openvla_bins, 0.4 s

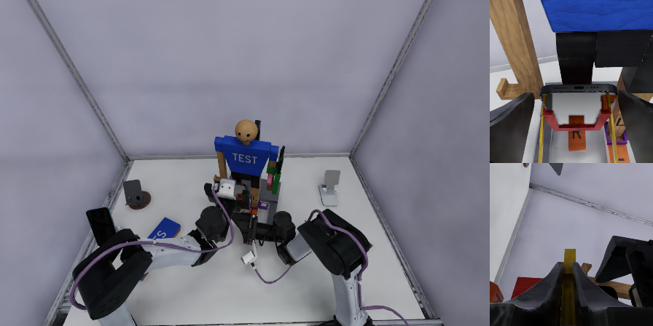R -43 191 798, -99 -9 14, -9 -43 -90, 12. L -37 80 782, 22 -78 58, 97 16 -16, 84. Camera 836, 0 -69 -72

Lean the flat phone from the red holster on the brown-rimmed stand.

129 127 129 129 130 130 0 128 128 128 128 127 128 226
